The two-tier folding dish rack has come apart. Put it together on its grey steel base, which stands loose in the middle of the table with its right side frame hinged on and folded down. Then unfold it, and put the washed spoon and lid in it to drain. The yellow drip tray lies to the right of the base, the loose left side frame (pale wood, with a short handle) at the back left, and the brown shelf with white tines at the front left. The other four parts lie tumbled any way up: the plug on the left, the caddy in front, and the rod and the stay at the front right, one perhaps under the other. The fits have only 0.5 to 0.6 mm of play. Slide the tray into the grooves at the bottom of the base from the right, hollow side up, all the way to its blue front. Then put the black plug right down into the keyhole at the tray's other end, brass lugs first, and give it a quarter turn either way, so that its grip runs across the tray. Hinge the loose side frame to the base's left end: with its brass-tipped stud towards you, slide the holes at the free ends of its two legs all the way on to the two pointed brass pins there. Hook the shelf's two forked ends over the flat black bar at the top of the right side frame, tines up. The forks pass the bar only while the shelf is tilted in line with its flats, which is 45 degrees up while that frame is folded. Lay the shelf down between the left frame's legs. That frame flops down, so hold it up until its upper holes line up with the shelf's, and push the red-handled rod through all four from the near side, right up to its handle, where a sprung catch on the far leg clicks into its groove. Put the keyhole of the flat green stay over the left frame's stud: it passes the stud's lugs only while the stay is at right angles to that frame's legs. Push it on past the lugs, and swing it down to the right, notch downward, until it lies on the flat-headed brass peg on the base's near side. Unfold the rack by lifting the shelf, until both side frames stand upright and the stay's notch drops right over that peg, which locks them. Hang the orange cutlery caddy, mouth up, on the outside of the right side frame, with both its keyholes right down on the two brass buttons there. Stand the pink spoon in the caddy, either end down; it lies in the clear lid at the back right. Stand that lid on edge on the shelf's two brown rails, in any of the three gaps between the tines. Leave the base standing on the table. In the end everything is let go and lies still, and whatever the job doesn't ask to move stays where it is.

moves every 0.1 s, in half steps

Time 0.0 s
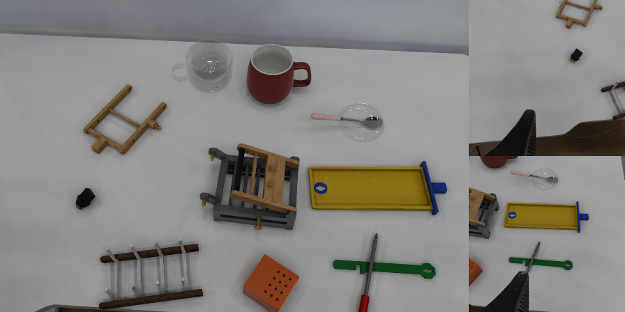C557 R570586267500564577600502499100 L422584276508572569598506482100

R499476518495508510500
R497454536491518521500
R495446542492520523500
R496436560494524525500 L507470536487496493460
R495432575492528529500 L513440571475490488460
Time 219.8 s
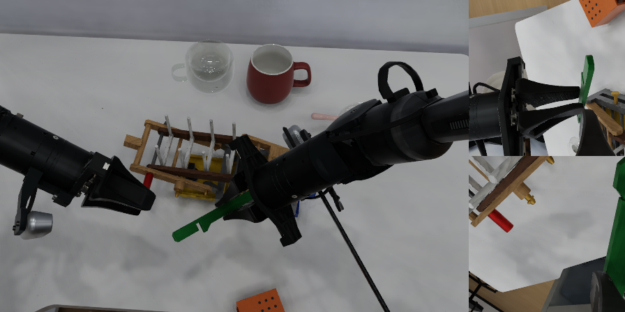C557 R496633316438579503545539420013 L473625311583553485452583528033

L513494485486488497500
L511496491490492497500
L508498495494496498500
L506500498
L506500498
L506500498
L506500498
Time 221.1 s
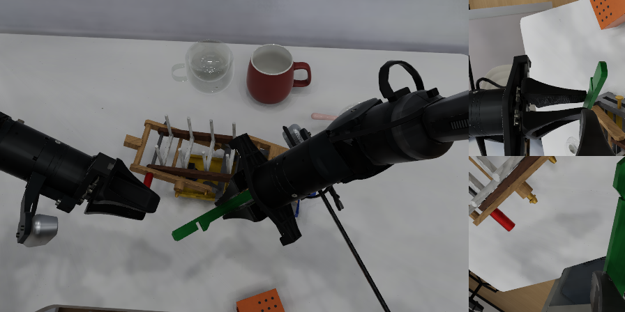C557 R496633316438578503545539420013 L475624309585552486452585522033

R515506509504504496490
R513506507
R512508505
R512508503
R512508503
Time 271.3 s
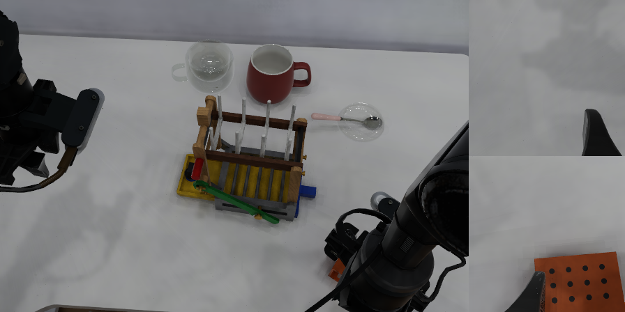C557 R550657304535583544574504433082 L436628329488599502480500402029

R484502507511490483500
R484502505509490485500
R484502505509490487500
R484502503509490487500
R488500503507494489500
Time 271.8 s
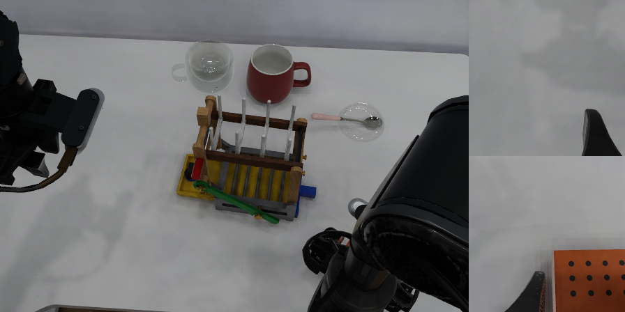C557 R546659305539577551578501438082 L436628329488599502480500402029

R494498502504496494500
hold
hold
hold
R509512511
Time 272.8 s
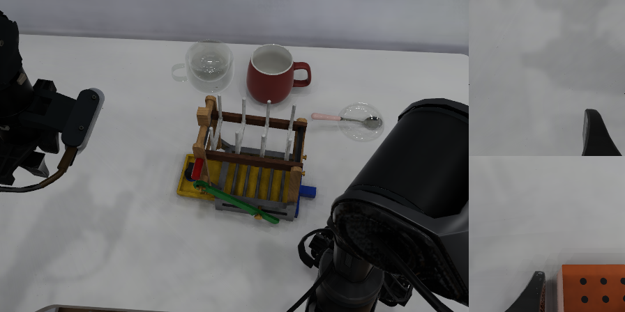C557 R548664309541575552579500438082 L436628329488599502480500402029

R507516516
R505512514
R505512512
R505512512
R505514514
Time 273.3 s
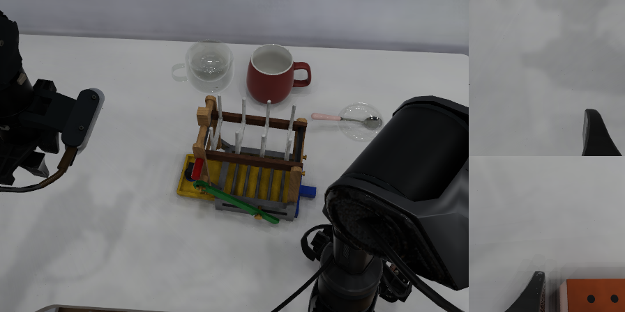C557 R550667311541575552579500438082 L436628329488599502480500402029

R505512512
R503508508
R500502506
R498500504
R498500504
R500500504
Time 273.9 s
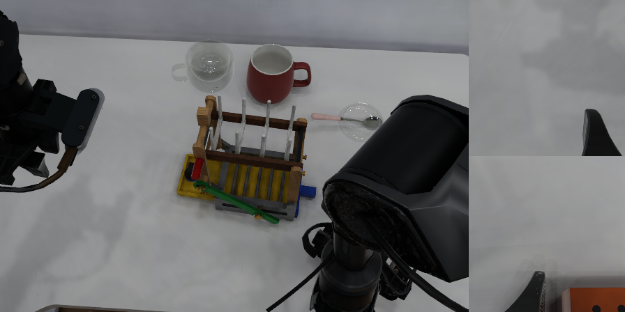C557 R550668312540575552579500439082 L436628329488599502480500402029

hold
R500500502500500502460
R500500500500500502460
R500500500500500500460
R500500498500500500460
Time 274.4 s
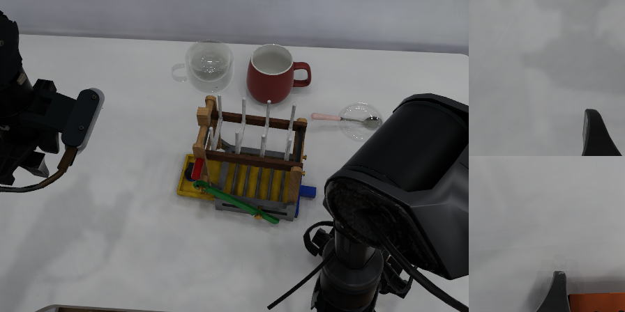C557 R550668312540575552579501439060 L436628329488599502480500402029

R500500498500500500460
R502500498500502500460
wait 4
R499468490496504506490
R497438482493510513490
R494436468490518525490
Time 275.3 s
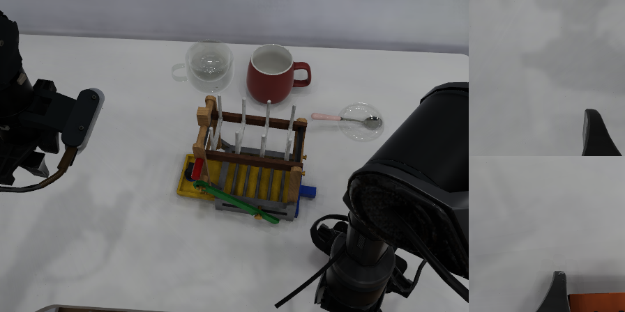C557 R549662311538578550577504436060 L436628329488599502480500402029

R491452461486524531490
R491470455482526535490
R487478453483528537490
R485480455483528537490
R485480457483528539490
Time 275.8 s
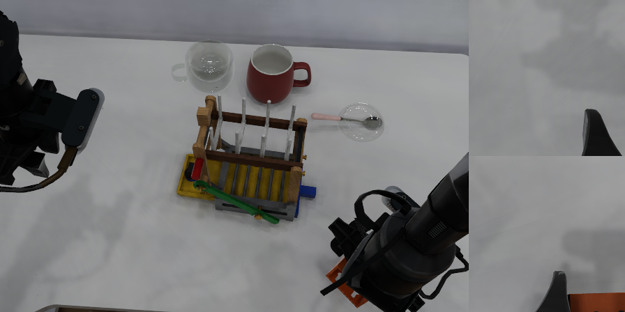C557 R548655304526590536561513422060 L436628329488599502480500402029

R483480463483526539490
R484480467483524539490
R482482477483524539490
R483484485483526539490
R484486499485526539490
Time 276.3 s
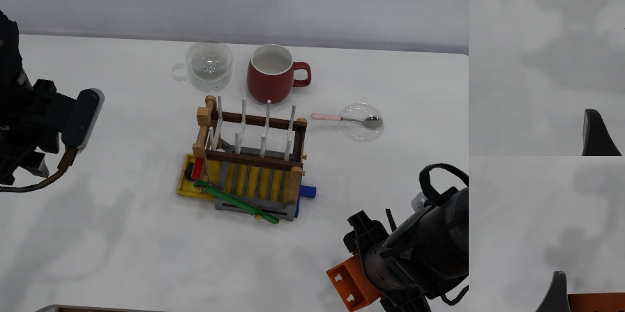C557 R546651299507597522540517410060 L436628329488599502480500402029

R485486509485524539490
R484488525485524539490
R481488539485524541490
R480490558485522541490
R487494565483522539490
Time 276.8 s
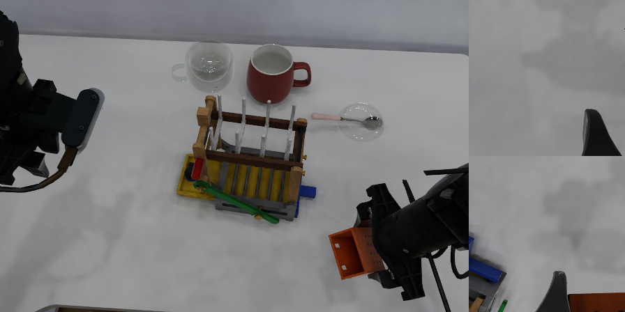C557 R546649308485598514515516402060 L436628329488599502480500402029

R491498571483520539490
R491500577485522539490
R492498551490512527490
R492498553488512529490
R492498561486516533490
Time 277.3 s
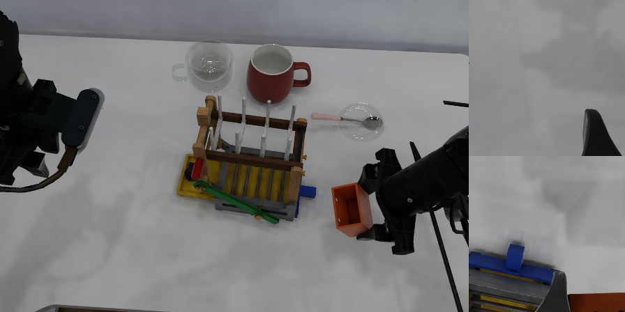C557 R546649322466594509497509400060 L436628329488599502480500402029

R491496549490512527490
R494496553490512527490
R492496561488514531490
R493494549490512525490
R491498539491510521490
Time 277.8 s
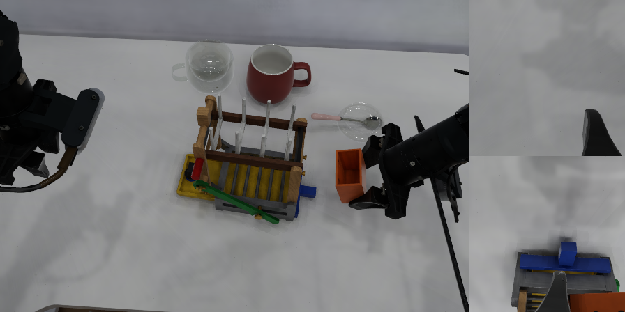C557 R547650335452587509483501401060 L436628329488599502480500402029

R484502531493508521490
R474512524495504516490
R471516518499500512490
R469516512501498508490
R474508508500498506490
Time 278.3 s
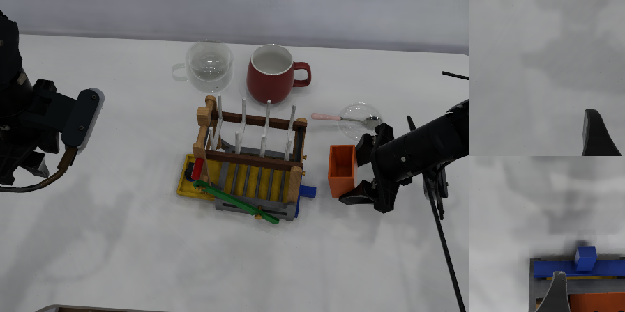C557 R544655338447585508479496402060 L436628329488599502480500402029

R472500508502496506490
R472498508502496504490
R473498510
R472498508
R474498508
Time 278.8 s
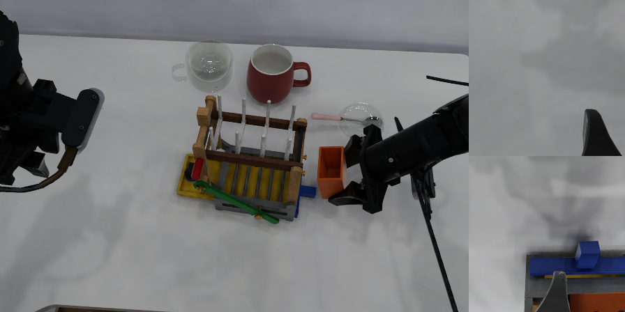C557 R541656339447584507481496402060 L436628329488599502480500402029

R475498510
R479496510
R484494507
R488494507
R490494507
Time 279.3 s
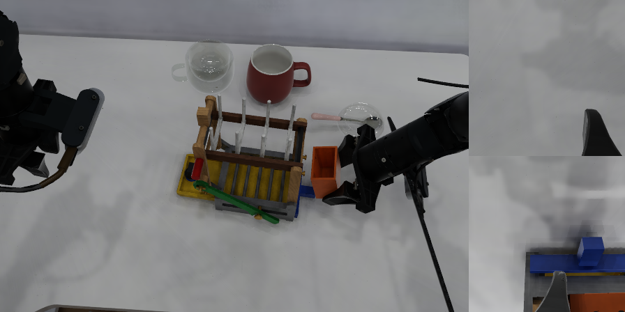C557 R539657339447584507481496402060 L436628329488599502480500402029

R490494507
R490494505
R492494503
R494496500
R496496500
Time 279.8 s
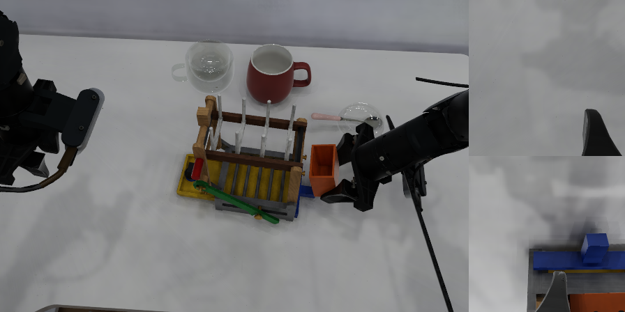C557 R538656340446584508480496402060 L436628329488599502480500402029

R498496500
R498498498
hold
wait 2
R500496502498500496490
R498494504497500492490
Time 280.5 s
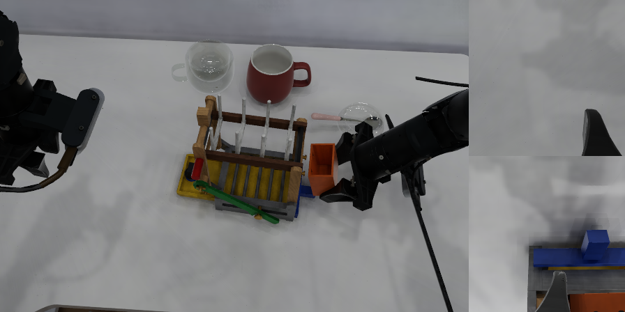C557 R537656340446584507480496402060 L436628329488599502480500402029

R496496504497502492490
R494498502
R496498506
R499496510
R499496510
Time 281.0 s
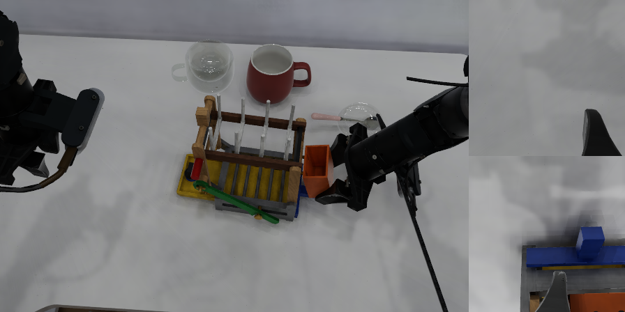C557 R536656340447585505481494402060 L436628329488599502480500402029

R497496510
R497496510
R497498508
R495498508
R495500508
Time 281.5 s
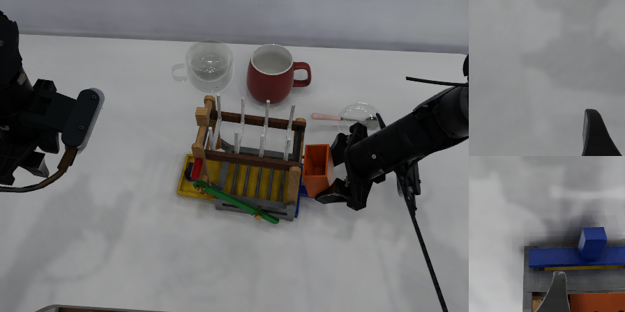C557 R536656340448585506480494402060 L436628329488599502480500402029

R497502508504500500490
R497502508
R492504507503500508490
R492508505503500514490
R490508505503500520490
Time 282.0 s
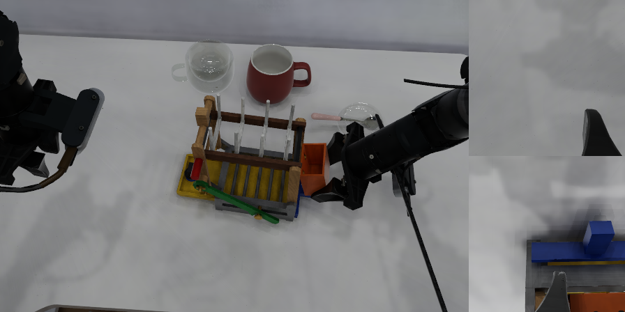C557 R534657341444582507481495402060 L436628329488599502480500402029

R490506505506500522490
R488504505506500524490
R490504505506500522490
R492506501503500518490
R494508498503500512490
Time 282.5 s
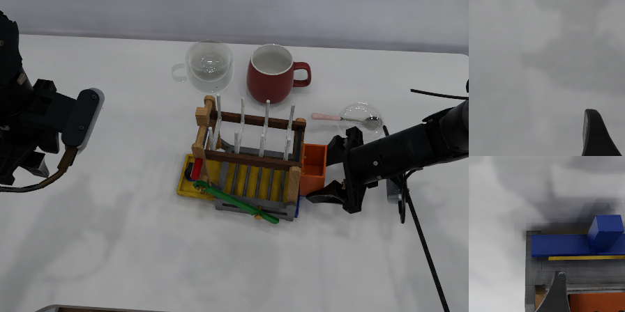C557 R532658341433573509481495402060 L436628329488599502480500402029

R498508502501500508490
R500508506
R500508502500500504490
R500510498500500504490
R502512500502500504490
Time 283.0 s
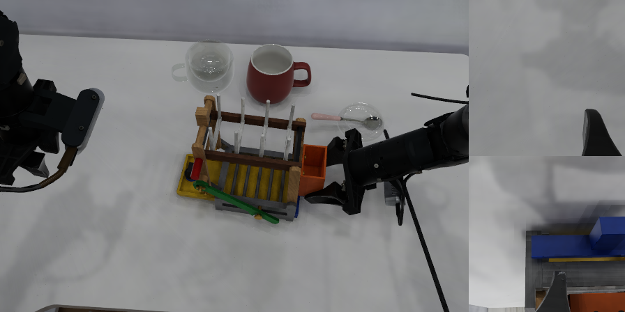C557 R532659341430570509482495402060 L436628329488599502480500402029

R502516502502500506490
R504510502
R504504500
R504500498
R506500498
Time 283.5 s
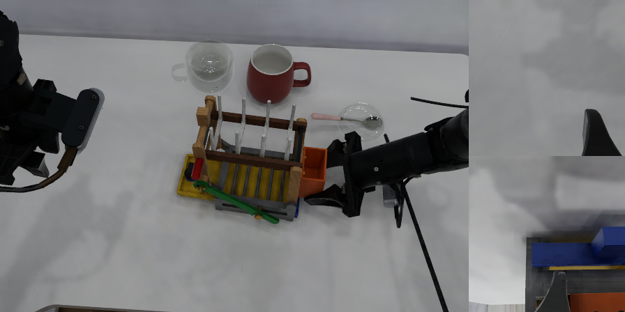C557 R532660341428569510482495402060 L436628329488599502480500402029

R506500498
R506500498
R506500498
R506500498
R504502498
R504500498
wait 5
R498500500500500498490
R494500500498500496490
R494500498
R494498500
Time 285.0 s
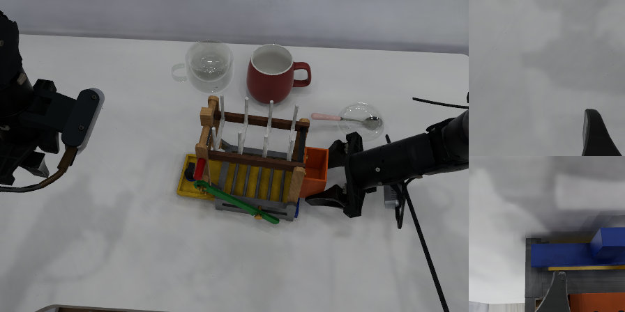C557 R533660341428569510481495402060 L436628329488599502480500402029

R494494498
R492488497500498494490
R496492502500500496490
R499498508
R496500504500500502490
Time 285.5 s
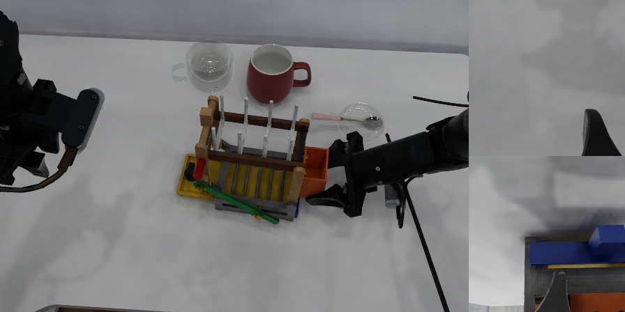C557 R533660341429570510481494402060 L436628329488599502480500402029

R494502502502500504490
R494504504502500506490
R494508506503500508490
R496508504
R500506502502498502490
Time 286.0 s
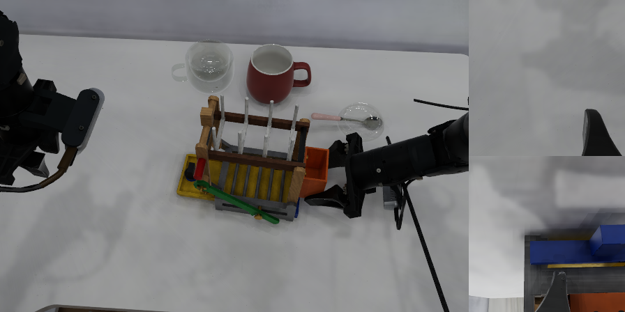C557 R532660341426566510482494402060 L436628329488599502480500402029

R502504502
R504504502
R504504502
R502504502
R502504502
R504504502
R504504502
R502504502
R502504502
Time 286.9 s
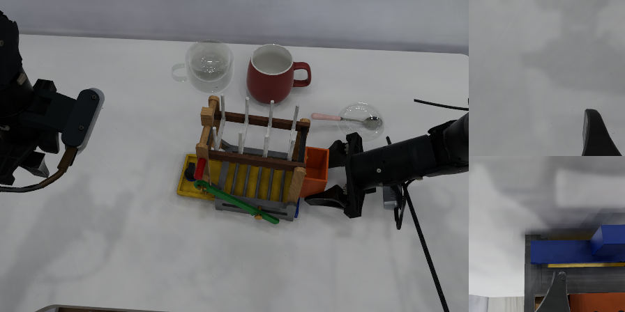C557 R532660341426566510482495402060 L436628329488599502480500402029

R502504502
R502502502
R502502502
R502502502
R502502502
hold
R498500502498500496490
R496498502
R496498502
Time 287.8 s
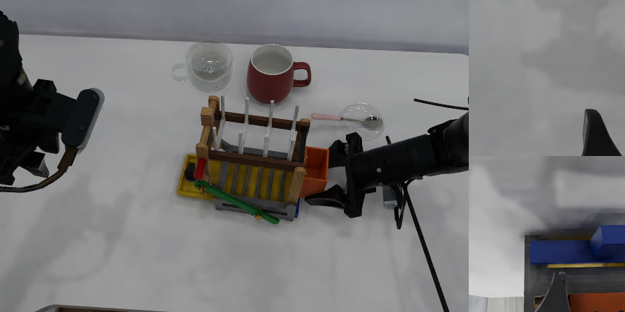C557 R532660341426566509482494402060 L436628329488599502480500402029

R494498502
R494494500502500494490
R494490498500500494490
R496494502
R499496508500502498490
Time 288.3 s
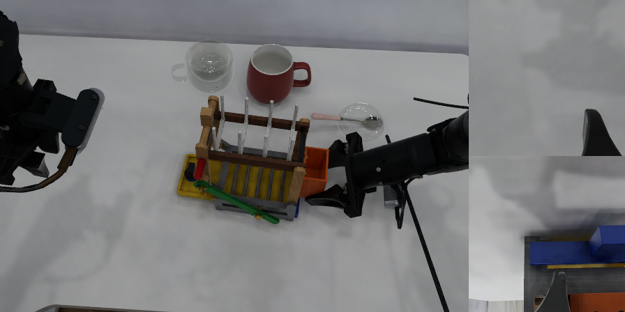C557 R532660341427568509482494402060 L436628329488599502480500402029

R496498506502502502490
R496502502502500504490
R494504504502500506490
R494506506502500506490
R498506504
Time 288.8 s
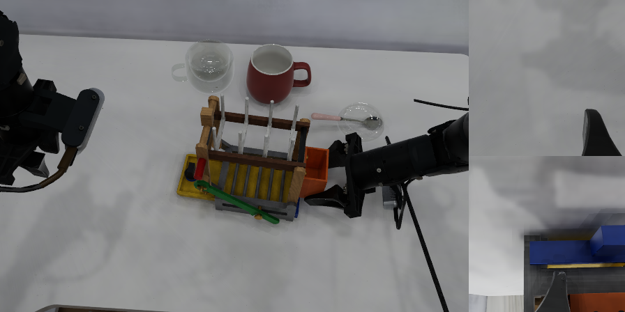C557 R532660341425565509483494402060 L436628329488599502480500402029

R502506502
R502504502
R504502502
R504502502
R504504502
R504504502
R504502502
R504502502
R504502502
R504502502
R502502502
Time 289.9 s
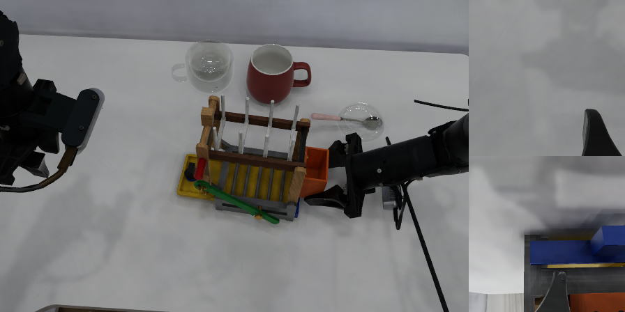C557 R532660341424565509483494402060 L436628329488599502480500402029

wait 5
R498500500500500496490
R494498500497500492490
R494496500499500492490
R494496500500500494490
R492490499
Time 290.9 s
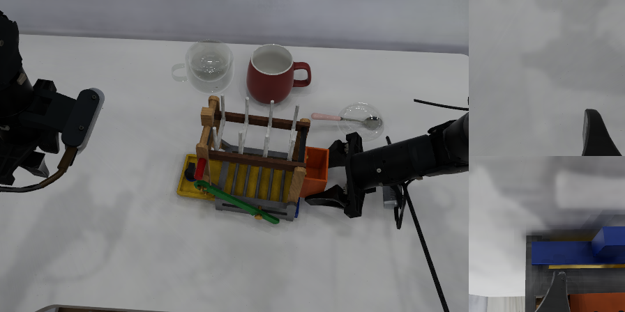C557 R532660341426566510483495402060 L436628329488599502480500402029

R492486497498500494490
R494490500496500496490
R494494504496500500490
R494496504498500504490
R492500503500500506490
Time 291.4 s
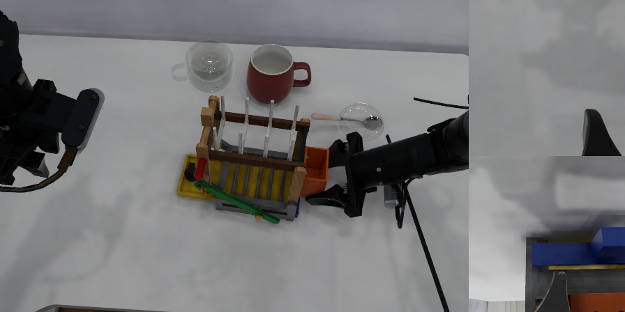C557 R533660341427567510482495402060 L436628329488599502480500402029

R492502503501500508490
R492504505501500508490
R496504502
R498504500
R500500500
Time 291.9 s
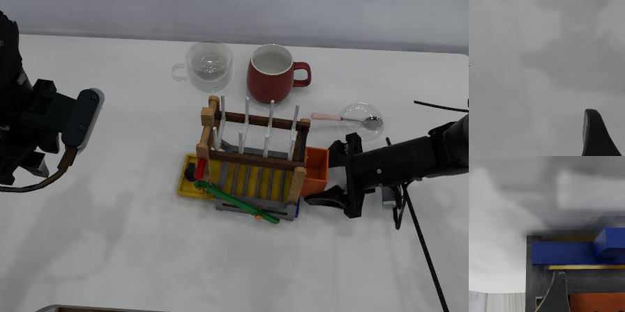C557 R532660341424565510483496402060 L436628329488599502480500402029

R502500500
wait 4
R500504500496502498490
R498508502496504496490
R498508502496504498523
R496504502498502498523
R494502500498500498519
R480490497
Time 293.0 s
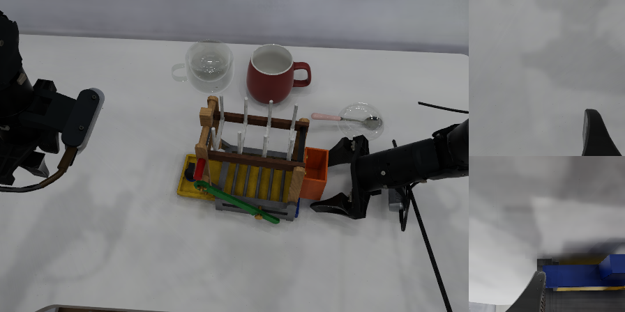C557 R536664343428568512479496402082 L436628329488599502480500402029

R472486494498496506500
R472486494498494506500
R475486494498494506500
R507462489500496506500
R543442487
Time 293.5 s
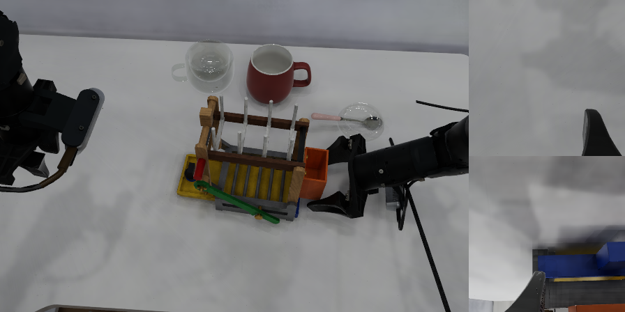C557 R535661342426567511480494402082 L436628329488599502480500402029

R558420496502496494500
R563412508503498486500
R534404526504496472460
R511400539505494462460
R500408552507494451466
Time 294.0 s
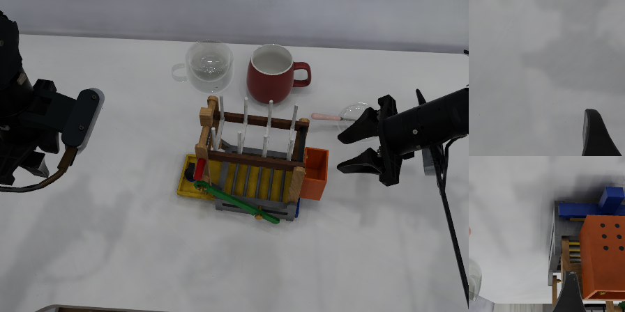C557 R542642347436576511483500401043 L436628329488599502480500402029

R494414561508494449486
R497440564508496449500
R501464564508496449500
R503494564510496449500
R500514562510496449500
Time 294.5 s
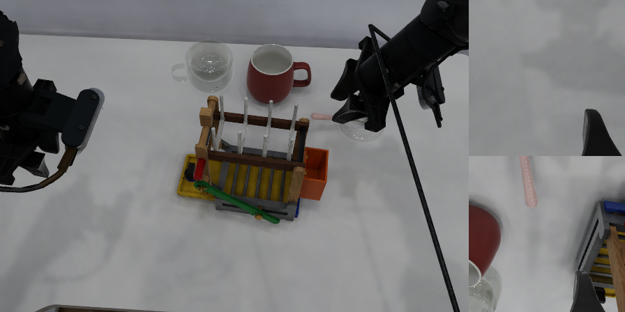C557 R539632359465593512491510401034 L436628329488599502480500402029

R500542558509496451500
R502552552507496457500
R503550544506496466500
R503540538506498472500
R502530530504498478500
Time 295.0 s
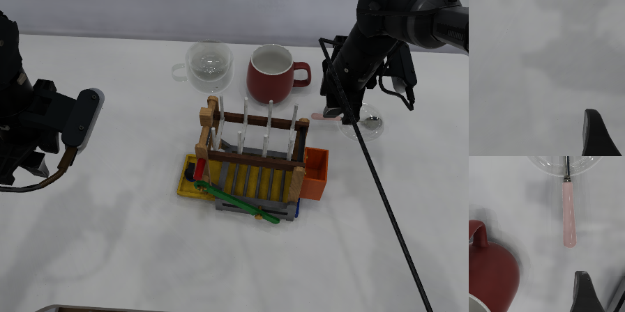C557 R538642368490598515498515401034 L436628329488599502480500402029

R500524524505498482500
R499520518503498486500
R501516516503498488500
R501514514503498490500
R499514514503498490500
